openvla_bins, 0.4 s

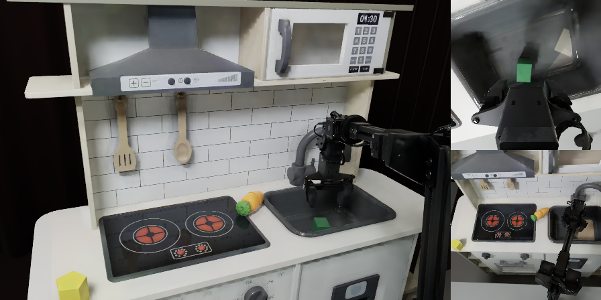R 203 100 760, -1 92 38, 100 -2 7, 51. Camera 401, 3 -93 -37

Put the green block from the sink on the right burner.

127 133 133 129 128 128 255
